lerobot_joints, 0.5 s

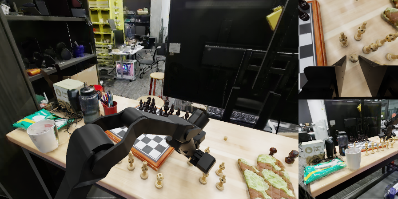R joints -28 122 89 -27 0 0, 458 -241 44, 44 -23 -87, -46 -89 0, 31. Camera 13 -218 524, 82 31 -48, 38 -93 4
{"j1.pos": -27.8, "j2.pos": 121.7, "j3.pos": 89.3, "j4.pos": -27.4, "j5.pos": 0.0, "j6.pos": -0.2, "grip.pos": 36}

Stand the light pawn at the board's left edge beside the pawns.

{"j1.pos": -22.7, "j2.pos": 111.9, "j3.pos": 89.2, "j4.pos": -36.6, "j5.pos": 0.0, "j6.pos": -0.3, "grip.pos": 36}
